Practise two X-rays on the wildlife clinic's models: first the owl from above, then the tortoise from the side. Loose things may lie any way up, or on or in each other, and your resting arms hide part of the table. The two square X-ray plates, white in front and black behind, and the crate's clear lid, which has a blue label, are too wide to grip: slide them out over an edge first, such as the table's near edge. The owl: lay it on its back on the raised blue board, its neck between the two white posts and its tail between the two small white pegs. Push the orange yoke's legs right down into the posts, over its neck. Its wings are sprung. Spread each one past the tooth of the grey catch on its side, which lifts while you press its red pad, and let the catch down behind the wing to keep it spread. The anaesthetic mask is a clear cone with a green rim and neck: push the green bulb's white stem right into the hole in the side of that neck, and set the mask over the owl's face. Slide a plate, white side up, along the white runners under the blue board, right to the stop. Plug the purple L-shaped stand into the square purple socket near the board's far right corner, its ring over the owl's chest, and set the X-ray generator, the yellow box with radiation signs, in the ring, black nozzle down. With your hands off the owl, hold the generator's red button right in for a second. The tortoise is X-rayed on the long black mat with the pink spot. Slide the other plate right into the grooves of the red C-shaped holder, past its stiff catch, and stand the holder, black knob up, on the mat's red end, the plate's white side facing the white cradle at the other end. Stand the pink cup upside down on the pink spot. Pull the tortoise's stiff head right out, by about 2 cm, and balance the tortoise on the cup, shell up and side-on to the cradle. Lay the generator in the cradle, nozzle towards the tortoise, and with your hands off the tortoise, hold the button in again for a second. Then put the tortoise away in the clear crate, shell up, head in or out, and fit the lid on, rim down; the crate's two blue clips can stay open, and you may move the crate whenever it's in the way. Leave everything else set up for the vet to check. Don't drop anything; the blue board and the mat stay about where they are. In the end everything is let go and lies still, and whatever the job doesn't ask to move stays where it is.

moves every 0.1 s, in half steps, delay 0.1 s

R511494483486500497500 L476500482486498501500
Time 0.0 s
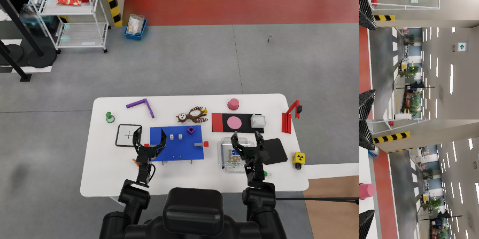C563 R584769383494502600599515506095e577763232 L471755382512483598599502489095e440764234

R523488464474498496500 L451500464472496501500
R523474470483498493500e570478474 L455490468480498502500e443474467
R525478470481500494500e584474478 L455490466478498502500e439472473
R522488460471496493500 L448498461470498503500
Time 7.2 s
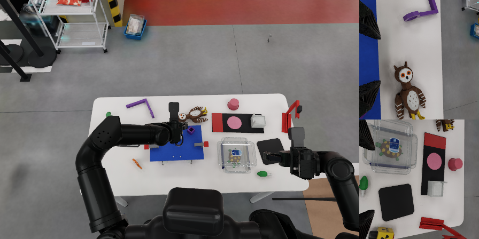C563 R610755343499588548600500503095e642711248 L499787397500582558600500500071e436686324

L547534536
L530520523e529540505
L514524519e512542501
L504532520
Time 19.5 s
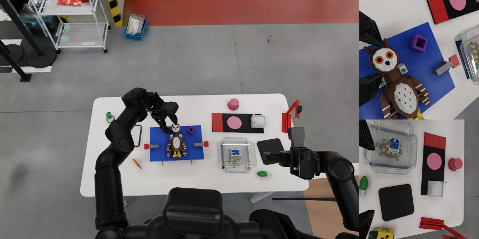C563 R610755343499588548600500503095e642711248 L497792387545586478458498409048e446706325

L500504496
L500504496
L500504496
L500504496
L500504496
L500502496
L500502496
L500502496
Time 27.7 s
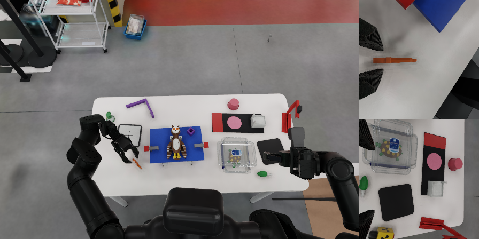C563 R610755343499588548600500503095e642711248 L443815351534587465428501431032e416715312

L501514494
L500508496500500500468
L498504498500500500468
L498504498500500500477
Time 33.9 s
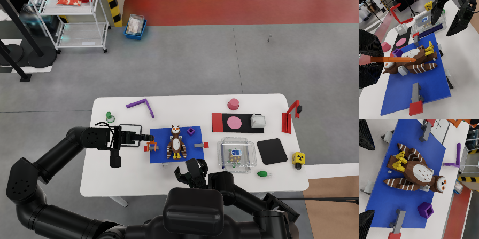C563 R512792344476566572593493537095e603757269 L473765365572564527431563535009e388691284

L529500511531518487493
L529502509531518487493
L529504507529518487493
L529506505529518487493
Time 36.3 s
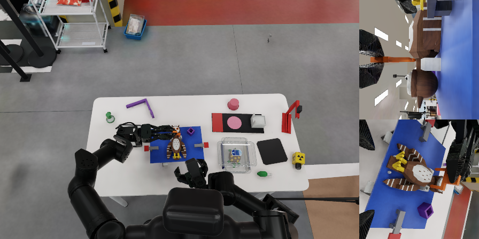C563 R512792344476566571593493537095e602757268 L500772375600503506494501600009e415725306

hold
hold
L503504506504496500492
L507506509506494497492
L507512505
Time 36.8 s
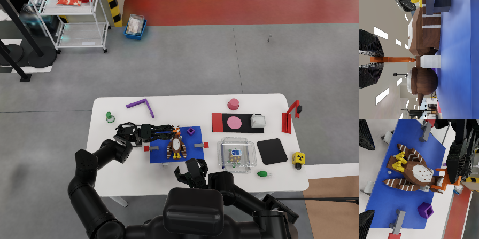C563 R512792344476566571593493537095e602757268 L500772376600503508492499600009e415725306

L504514504500498498492
L500512504
L502510500
L502508500
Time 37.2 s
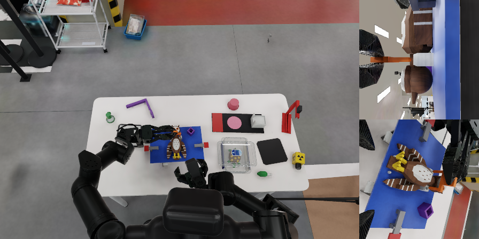C563 R512792344476566571593493537095e602757268 L501774377600502510490499600009e417728306

L500508500
L500510500
L500512502
L500510502
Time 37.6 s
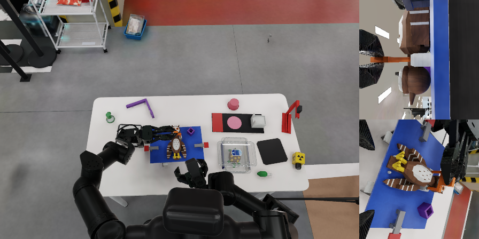C563 R512792344476566571593493537095e602757268 L501775376600501509491499600009e418729306

L498508502
L496504504
L496504504
L496504504
L498504504
L498504504
L496504504
L498504504
L498504504
L496504502
L496504502
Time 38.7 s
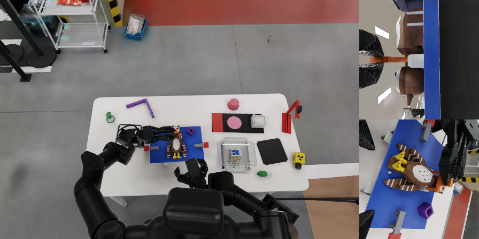C563 R512792344476566571593493537095e602757268 L502776376600501509491499600009e419730306

L498504502
L498510504
L498516504
L496518504
L498514504
L498508504
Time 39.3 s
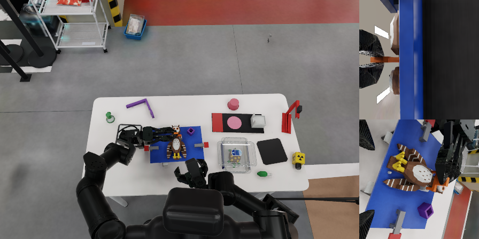C563 R512792344476566571593493537095e602757268 L502779376600502509491499600009e421732306

L498506504
L496508504
L498510504
L498510504
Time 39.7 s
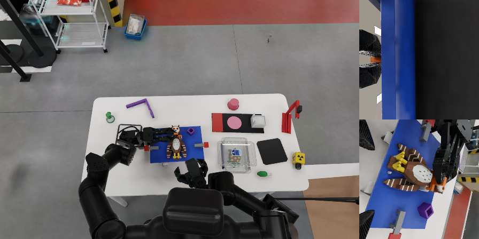C563 R512792344476566571593493537095e602757268 L502780376600501509491499600009e423733306

L498510504
L498510502
L496508500
L496508500
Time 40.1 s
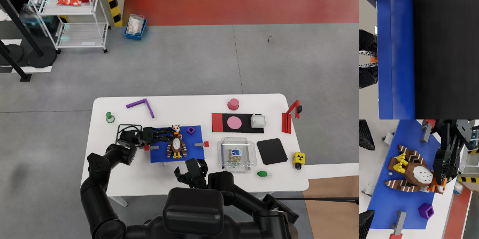C563 R512792344476566571593493537095e602757268 L502780377600501509491498600009e424734306

L498508500
L498508500
L498508500
L498508500
L498508500
L498508500
L498508500
L498508500
L498508500
L498508500
L498508500
L498508500e510484517
L498508500e523466536
L499512494501502506493e536458547
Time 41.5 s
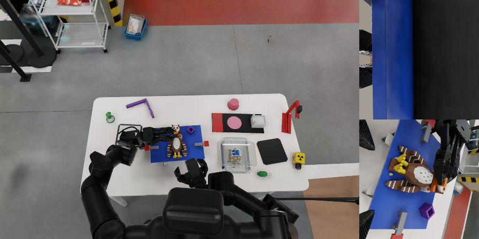C563 R512792344476566571593493537095e602757268 L501780378599499511489499599009e425734307

L499512492503504508493e548460546
L501510492503506508493e560462545
L501510492503506510493e572468542
L501510492503506510493e576474535
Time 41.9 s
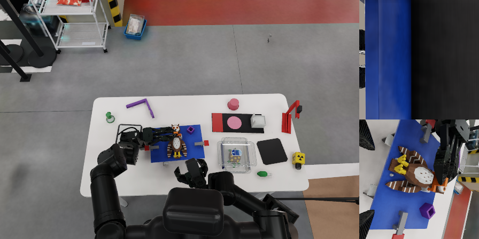C563 R512792344476566571593493537095e602757268 L501780378599497512488500599009e434727315

L501510492503506510493
L501508492503506510493
L497506494503502506493
L498506496
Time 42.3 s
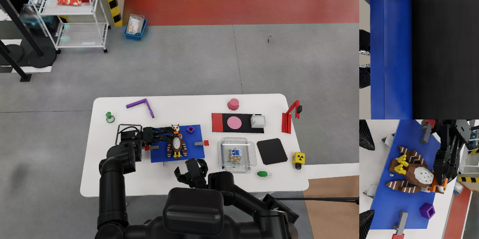C563 R512792344476566571593493537095e602757268 L502781378599500511489499599009e442725318

L498506496
L498506496
L498506496
L498506496
L498506496
L498506496
L498506496
L498506496
L498506496
L498506496500502504514
L498504496500502504511
L498502496502502504508
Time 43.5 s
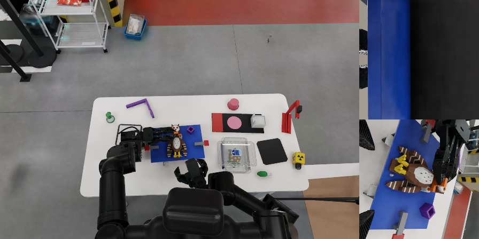C563 R512792344476566571593493537095e602757268 L501782377599500511489501599013e442725318

L500488504506502503500
L503488506506502501500
L502492504
L478492500
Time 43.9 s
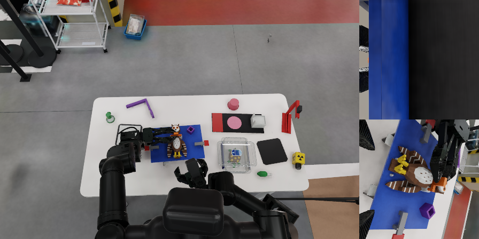C563 R512792344476566571593493537095e602757268 L501782377599501510490499599018e441724318

L455488494
L444466499e440460501
L450444501e438440506
L461442508
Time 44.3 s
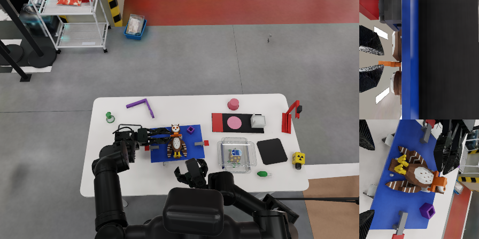C563 R512792344476566571593493537095e602757268 L493779375600502509491499600018e435720318

L464444501492492499500
L459446490480488498500
L467460493486490499500e451438494
L477482494482488500482e455456488
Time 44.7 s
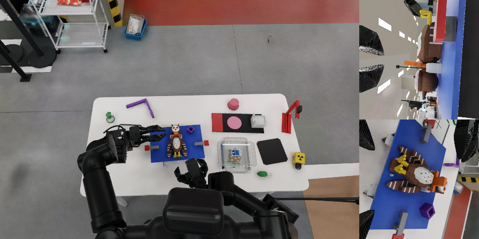C563 R512792344476566571593493537095e602757268 L486769374599502514486507599018e427707320

L477494492474480496482
L476496484468480497488
L478500482466480497500
L476500484468480497500
